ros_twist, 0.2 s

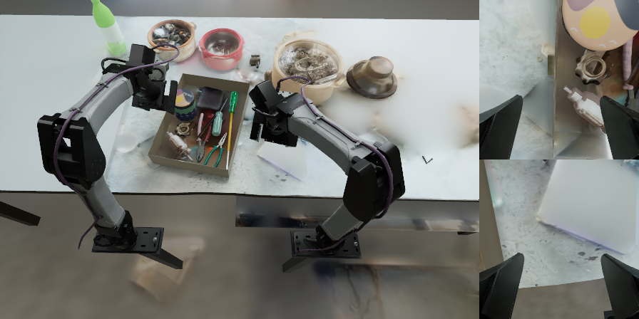R 298 -141 130, 45 -8 -89, -19 -98 -1, 86. L 417 241 130, 48 -6 -88, -15 -99 -2, 86. Camera -150 -46 845, 46 1 -89, 2 -100 0

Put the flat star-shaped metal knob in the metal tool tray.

right_twist: {linear: {x: 0.000, y: 0.000, z: 0.000}, angular: {x: 0.00, y: 0.00, z: 0.00}}
right_gripper: {position: 0.087}
left_twist: {linear: {x: -0.021, y: 0.146, z: 0.026}, angular: {x: -0.01, y: 0.01, z: 0.01}}
left_gripper: {position: 0.087}
